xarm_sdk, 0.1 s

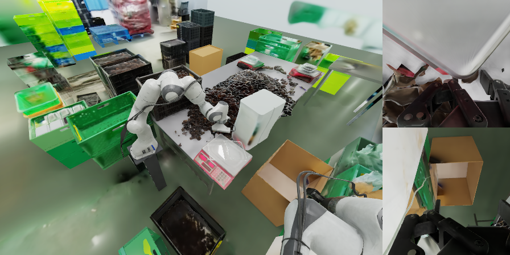R 345 -440 399, 48 2 -88, 0 100 2, 87. L 517 231 15, -10 -9 -99, -67 75 0, 40. Camera -131 -254 994, 40 54 -74, 80 -60 0
right.set_servo_cartesian([344.8, -439.8, 399.1, 178.4, 28.5, 179.4])
right.set_gripper_position(845)
left.set_servo_cartesian([517.1, 231.3, 14.5, -179.9, -7.6, -138.3])
left.set_gripper_position(390)

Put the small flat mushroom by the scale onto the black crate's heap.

right.set_gripper_position(848)
left.set_servo_cartesian([515.5, 232.5, 14.9, -180.0, -7.8, -138.3])
left.set_gripper_position(394)
